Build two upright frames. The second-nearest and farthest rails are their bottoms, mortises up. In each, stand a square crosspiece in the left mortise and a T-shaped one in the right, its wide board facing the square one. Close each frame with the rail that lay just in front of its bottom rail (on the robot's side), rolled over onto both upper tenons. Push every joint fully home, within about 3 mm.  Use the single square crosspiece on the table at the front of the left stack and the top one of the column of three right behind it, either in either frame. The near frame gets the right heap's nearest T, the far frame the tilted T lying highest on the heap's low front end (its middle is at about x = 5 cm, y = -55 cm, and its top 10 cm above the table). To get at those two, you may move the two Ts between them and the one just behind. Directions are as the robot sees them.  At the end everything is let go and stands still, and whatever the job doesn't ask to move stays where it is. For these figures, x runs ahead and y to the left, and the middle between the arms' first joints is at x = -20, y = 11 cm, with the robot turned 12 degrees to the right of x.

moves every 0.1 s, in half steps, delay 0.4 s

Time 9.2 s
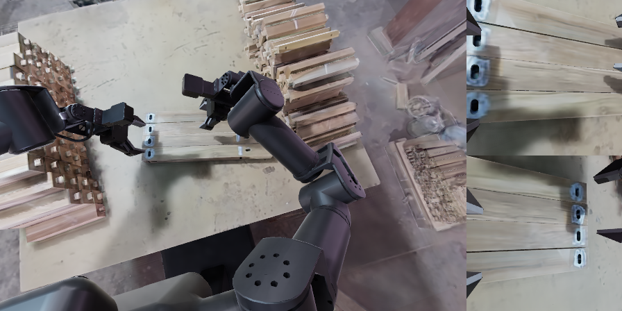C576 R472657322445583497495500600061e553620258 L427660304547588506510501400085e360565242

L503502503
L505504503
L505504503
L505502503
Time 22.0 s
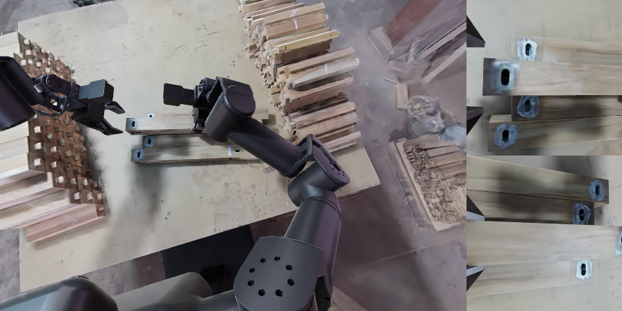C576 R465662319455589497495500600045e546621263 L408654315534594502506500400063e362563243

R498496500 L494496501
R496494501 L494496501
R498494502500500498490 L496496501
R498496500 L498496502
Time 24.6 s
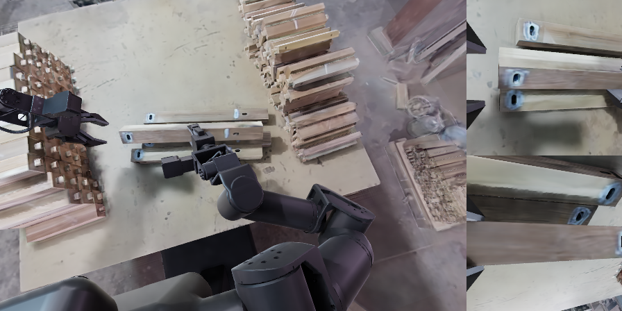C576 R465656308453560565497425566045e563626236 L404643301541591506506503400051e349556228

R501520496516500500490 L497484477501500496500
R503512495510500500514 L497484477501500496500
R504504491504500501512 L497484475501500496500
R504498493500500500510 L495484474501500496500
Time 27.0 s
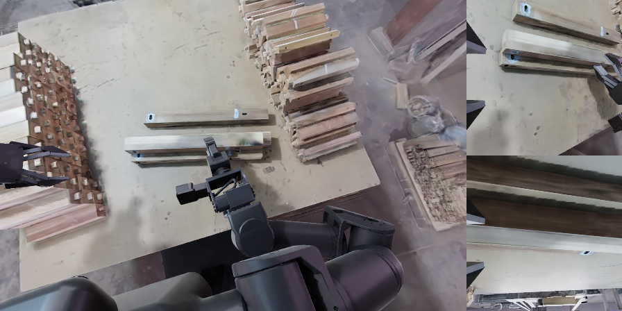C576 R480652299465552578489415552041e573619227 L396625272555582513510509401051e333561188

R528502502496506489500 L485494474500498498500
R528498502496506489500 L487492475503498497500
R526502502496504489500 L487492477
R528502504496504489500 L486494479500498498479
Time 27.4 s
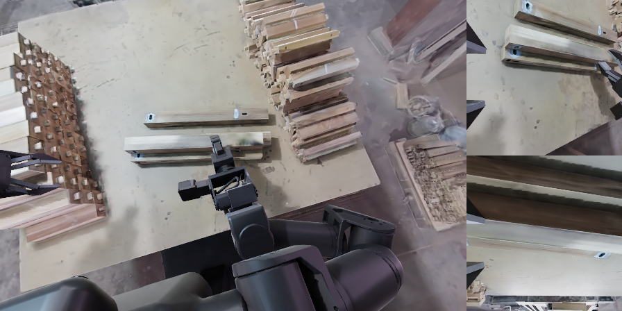C576 R485650299472555578486417554041e573618228 L393623267557581514511510401051e332567180

R530502504496506491500e504498493 L484494480500496498479
R529500506498506491489e503500488 L482494480500496498486
R530504503496506491489 L482496480
R530506503496506491493 L482498480502498498500
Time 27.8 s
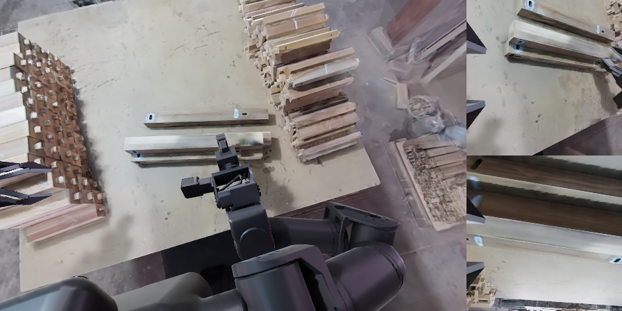C576 R490649300479559578482419556041e573617229 L390622262558580515512510401047e332573172

R532504505498506489500 L482498480503496497500
R532504505498506489500 L482500480
R532504505498506491500 L480500479
R531502507498506491500 L480500479500498498500
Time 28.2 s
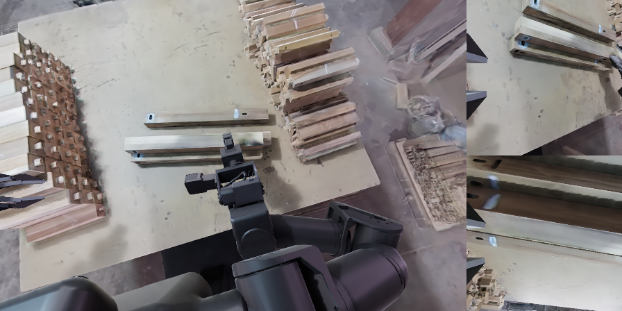C576 R495648302485561578480421558031e574616229 L387621258559579516514510401031e334580166

R530502504496506491500e504496491 L482500482
R530502504498506491500e505496489 L481502484500496498500
R530506504498506491500 L479504483
R532506503496506491500 L477504483
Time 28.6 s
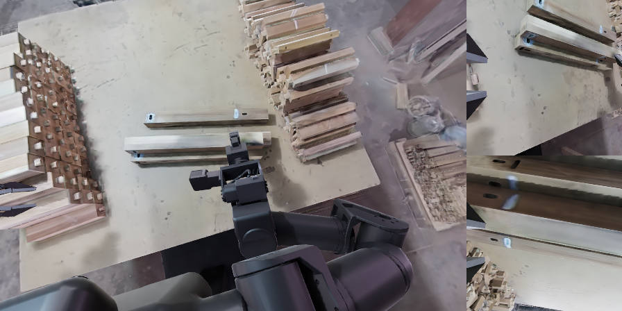C576 R501647303491562578478423560031e575615230 L382621253560578518516511402031e337586160

R532504505498506491500 L475504482500496500500
R532504505498506491500 L475506482
R530506503498504491500 L477506483498496498500
R530504504498504491500e506492491 L477506485
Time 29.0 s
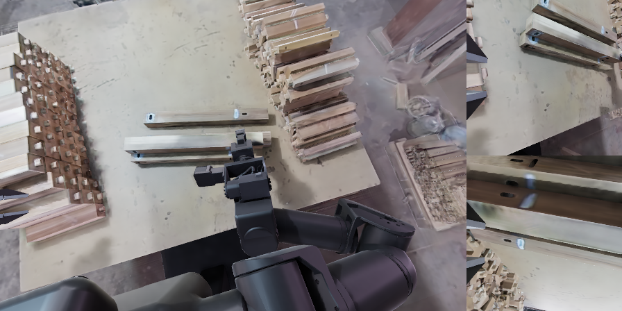C576 R506646304498564577477425561031e576613229 L379622250560578519517511402031e340591155

R532506505496506491500e505496489 L474506486500496500500
R532508503496508491500 L474508486
R530506504498506491500 L475508484500496500500
R530510504497506493500 L475508484
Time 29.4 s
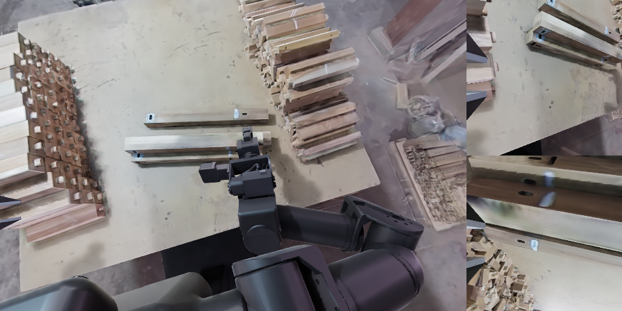C576 R511645306503564577475426562031e578611230 L374623246560577520519510402031e342594151

R532512505497506493500 L474508486498496500500e508492483
R532512505496506491500 L474510486e506488483
R532512505496506491500 L475510484498496500500
R529512506498506491500e501502488 L475508484
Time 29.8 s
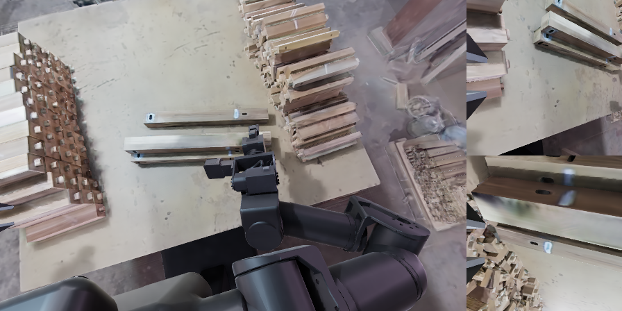C576 R516645307509564576474428564031e578610230 L370625243560577521521510403031e345596147

R529514506498506491500e499506485 L473508484500496500500
R530518504497508493500 L473508484500494500500
R528518504497506493500 L475508484e505486485
R526520504497506493500 L475508484e503482486
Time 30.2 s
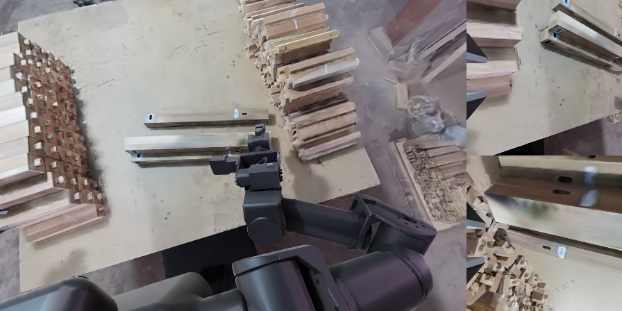C576 R522646309515564575474430566031e579608230 L365627240560577521523509403031e346595145

R526520504497506493500 L475510484498496502500
R525520506499506494500 L475510484
R525518508499506494500 L475508484
R521518505499506494500 L474508486498496500500
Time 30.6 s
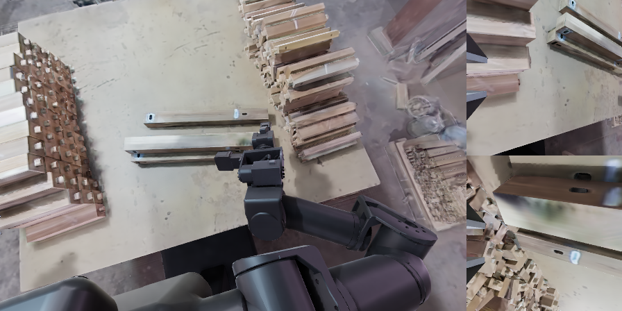C576 R526648310521564574473431567031e579609229 L360628237559577523525510404031e348596142

R520518504499506496500e494514490 L472510486e500482490
R518520504497506495500 L472510486500496500500e500478490
R520520502497506495500 L473510484
R518518504499504496500 L474510488498496500500
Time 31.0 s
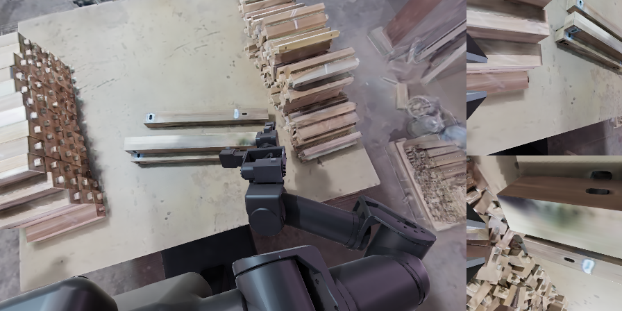C576 R531650312526563573473432568031e579609228 L355630234559577524527509404031e349595140

R516516503 L471510492
R514516501499504496500 L473510492498496502500
R514516501497504495500 L473510492e492478500
R512516501 L473510494496498499500e489474506
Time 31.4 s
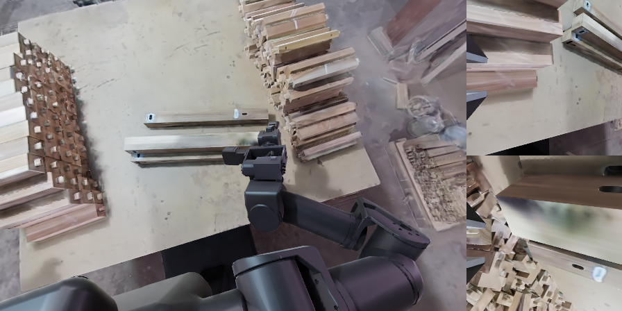C576 R534653313530562572474433569031e578612227 L350632231558577525529509405031e349592139

R510512500498502498500 L470512496
R512510501 L472510498496498501500
R510514500498502498500 L474512496
R510512500499502496500 L473510500498498502500
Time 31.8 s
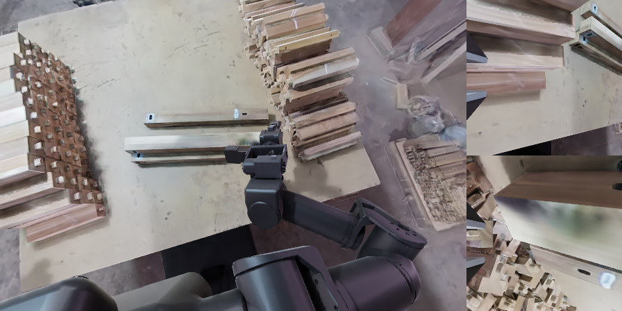C576 R536655314533562571474433570031e577612227 L345634230557578525531508405031e349591139

R509510498 L472512504
R507510497 L472510506496498501500e482478518
R509512498498502498500 L472510506e482476518
R509512498 L475510503
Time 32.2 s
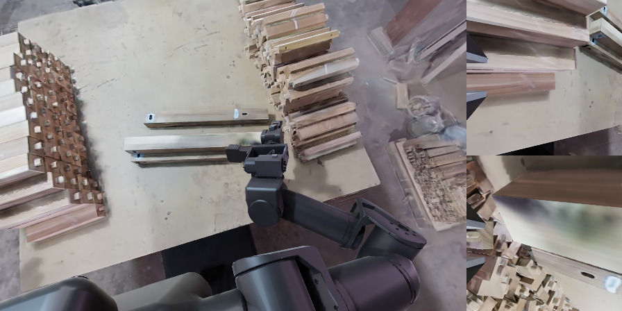C576 R537655315534561571474433570031e577613227 L340636229557579524532506405031e347589141

R507510497 L477508503498498502500
R506508499 L483508502
R507510497 L485506505498500502500
R507508497498502498500 L485506505
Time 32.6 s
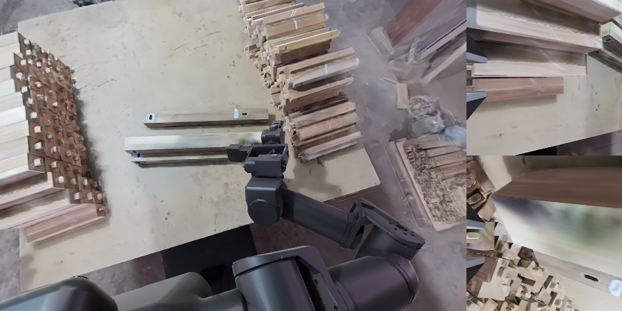C576 R538656315535561571474433570031e577613227 L334638231556580523533504406031e344586144

R507508497 L485506505498500502500
R504508499 L487506503
R505508497 L489504504
R505508497 L489504504498498500500e492486510
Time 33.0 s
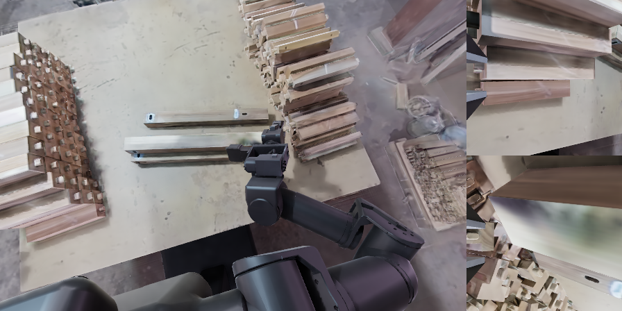C576 R538657316536561571474433570031e576613227 L331640231555580522533503406031e342585147

R505508497 L489504504e492484510
R504506499 L489504502
R502504498 L491502502
L493500503498500502500
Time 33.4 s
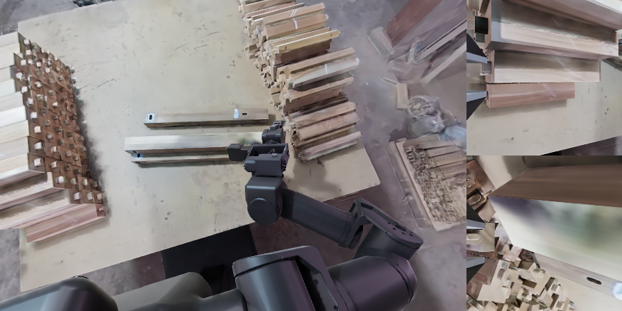C576 R539657316536561571474434570031e576614227 L328641232555581522534502406031e341584149

L494502501
R502500500 L494502501
L494502501
R502500500500502500500 L496504501
